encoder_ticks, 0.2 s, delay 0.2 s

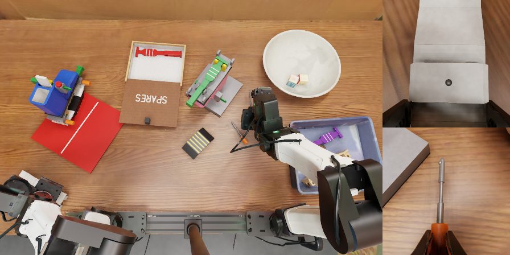R joints 14 91 33 5 9 13, 356 -189 49, 64 0 -77, -2 -100 -2, 13. L joints 72 62 17 -15 4 7, 86 469 39, 22 45 -86, 90 -44 0, 56. Camera 55 23 816, 30 -1 -95, 0 -100 1
2204,3080,2428,2106,2146,2191,13,2872,2756,2241,1880,2090,2126,56

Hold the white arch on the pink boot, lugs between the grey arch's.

2144,3029,2458,2050,2015,2020,0,2870,2691,2313,1773,2091,2124,15
